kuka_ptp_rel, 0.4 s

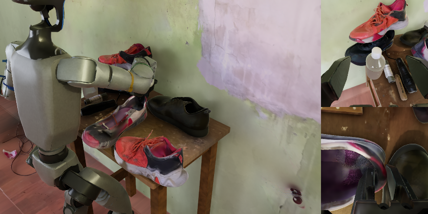R joints -68 -29 59 22 1 37 62, 335 -51 81, 10 27 -96, 99 6 12, 17. L joints 1 27 60 -34 -5 56 -80, 230 269 211, 87 -40 -29, -40 -91 7, 82. Camera -494 -844 785, 64 54 -54, 65 -76 0

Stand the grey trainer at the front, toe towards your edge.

R: PTP_REL {A1 0.30, A2 0.57, A3 0.02, A4 1.22, A5 -0.32, A6 -0.83, A7 0.10}
R: GRIP(42.2)
